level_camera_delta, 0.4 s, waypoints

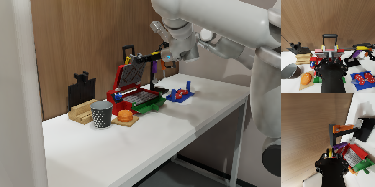R 90 240 1323, -83 40 39, 32 91 -26, 15. L 0 246 1163, -72 30 63, 66 0 75, 12. Camera 467, 0 32 95, 100 0 0

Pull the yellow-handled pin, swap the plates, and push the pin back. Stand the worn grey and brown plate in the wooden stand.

R500500500500499500485 L513484449493500493488
